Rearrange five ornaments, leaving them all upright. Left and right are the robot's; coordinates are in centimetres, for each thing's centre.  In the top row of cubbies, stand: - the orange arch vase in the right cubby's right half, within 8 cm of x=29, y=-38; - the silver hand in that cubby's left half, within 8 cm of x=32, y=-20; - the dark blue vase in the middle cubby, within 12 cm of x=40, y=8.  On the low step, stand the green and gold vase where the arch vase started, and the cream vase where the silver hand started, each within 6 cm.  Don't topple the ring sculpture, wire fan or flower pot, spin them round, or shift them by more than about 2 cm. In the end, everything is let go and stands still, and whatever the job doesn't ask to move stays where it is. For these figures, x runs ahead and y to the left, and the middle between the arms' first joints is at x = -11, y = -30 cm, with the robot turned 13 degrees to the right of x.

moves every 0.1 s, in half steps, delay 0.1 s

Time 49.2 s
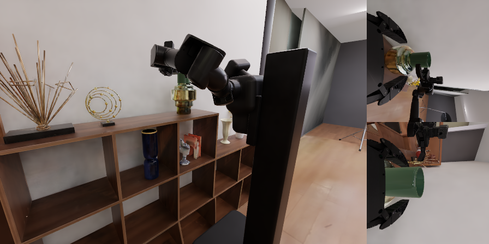C514 R492484547402503482482500598105e616529586 L490484514527518595596500473106e514488381

R483498496
R494498498
hold
hold
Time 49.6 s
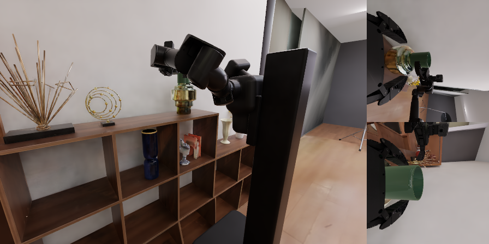C514 R490484546402504482482500598105e613529585 L490484514527518595596500473106e514488381

hold
hold
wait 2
R500500500499500502460
R500500500499500502460
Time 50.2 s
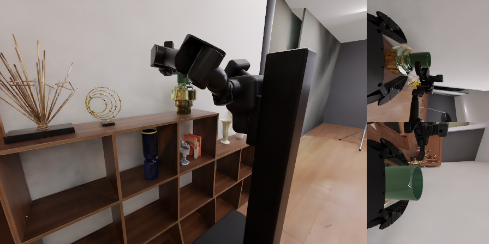C514 R490484546402503482482500598101e613529585 L490484514527518595596500473106e514488381

R501504498498500499460
R502504501498502499460
R500494500500500500460
R500484497500500500460
